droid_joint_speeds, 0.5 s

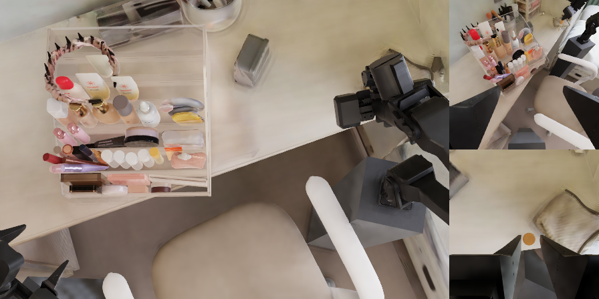R joints -48 43 34 -54 9 15, 190 -395 114, 48 -8 -88, -14 -99 1, 26. L joints 2 34 64 -69 3 2, 94 258 292, 42 -65 -63, -84 -54 0, 86. Camera -53 5 1179, 22 -8 -97, -34 -94 0

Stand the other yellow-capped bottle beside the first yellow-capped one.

[0.00, 0.02, 0.16, -0.14, 0.00, 0.00, 0.69, 0.00, 0.00, 0.00, 0.00, 0.00, 0.00, 0.00]
